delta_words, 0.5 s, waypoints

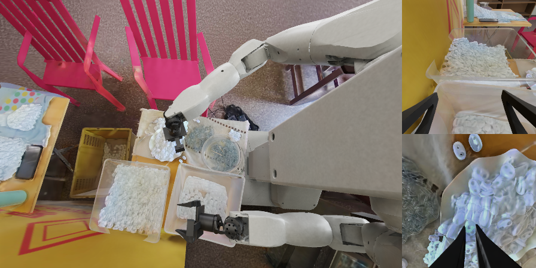R -129 831 186, -6 98 -18, -95 -11 -29, 13. L -83 694 -159, -93 36 6, 6 -1 100, 89. Camera 875, 0 97 25, 100 0 0

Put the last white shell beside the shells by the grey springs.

R right 1 up 10 near 2 tipaway 0 close 13 L right 0
